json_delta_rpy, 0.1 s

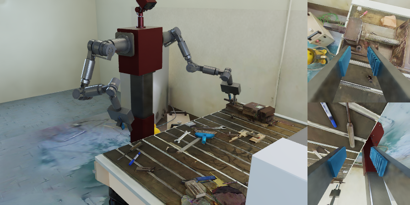R 131 -336 152, -4 43 -90, -100 -9 0, 47. L 423 624 134, 1 50 -87, 100 -1 0, 32. Base. Camera 1162 -1463 873, -56 76 -34, 81 59 0

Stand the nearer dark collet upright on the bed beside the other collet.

{"right": {"grip": 0.62}, "left": {"position": {"x": -1.1, "y": 2.4, "z": -6.0}, "rotation": {"roll": -0.1, "pitch": 0.0, "yaw": 0.2}, "grip": 0.43}}
